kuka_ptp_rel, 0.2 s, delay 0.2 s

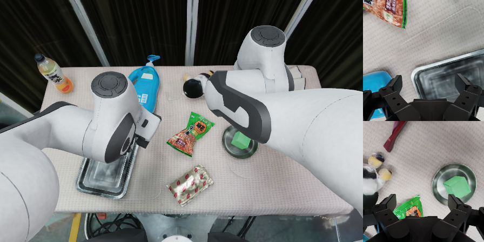R joints 27 8 -19 -131 3 139 14, 523 -179 150, 1 -1 -100, -80 -61 0, 85. L joints 2 -7 -18 -152 -3 144 55, 397 140 133, -2 2 -100, -92 40 2, 85. Camera 181 -10 849, 36 1 -93, 4 -100 1

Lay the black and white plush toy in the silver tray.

R: PTP_REL {A1 0.49, A2 3.50, A3 0.81, A4 4.79, A5 1.09, A6 -1.27, A7 2.92}
R: GRIP(84.7)
L: PTP_REL {A1 1.34, A2 -1.67, A3 2.62, A4 -1.20, A5 0.45, A6 -0.54, A7 3.63}
L: GRIP(84.9)
